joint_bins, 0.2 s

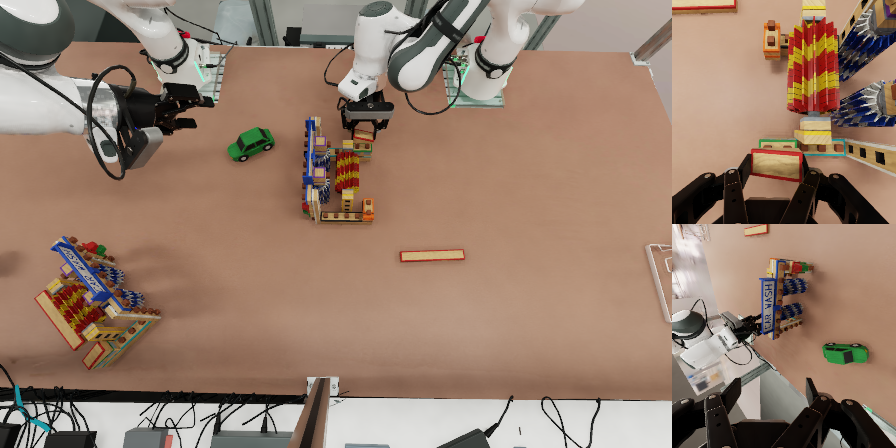R joints -3 -1 13 -116 41 88 -16, 403 -264 373, -46 59 -66, 10 -71 -70, 82. L joints -8 13 -50 -141 44 149 -97, 274 102 108, 26 0 -97, 0 -100 0, 63. Camera 839 24 935, -32 0 -95, -1 100 0

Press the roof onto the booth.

128 128 128 128 128 128 128 237 128 128 128 128 128 128 128 69
